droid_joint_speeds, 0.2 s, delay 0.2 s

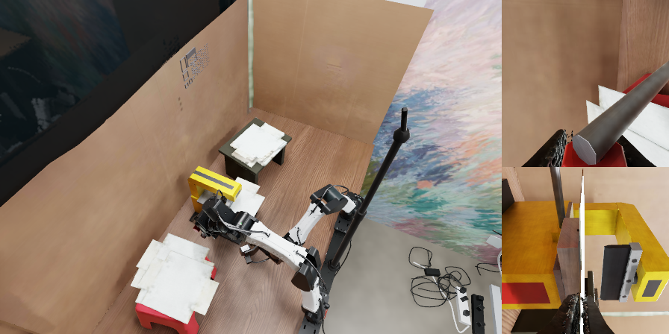R joints 62 127 73 47 80 -83, 379 88 184, 96 -29 1, -1 -2 100, 2. L joints -5 104 112 -47 -3 88, 512 213 338, 78 -2 -63, -63 2 -78, 29. Camera 106 617 1367, 26 -55 -79, -90 -43 0

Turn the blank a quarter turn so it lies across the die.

[-0.09, -0.52, -0.93, 0.44, -0.83, -0.07, 1.00, 0.00, -0.01, -0.01, 0.00, 0.00, 0.00, 0.69]
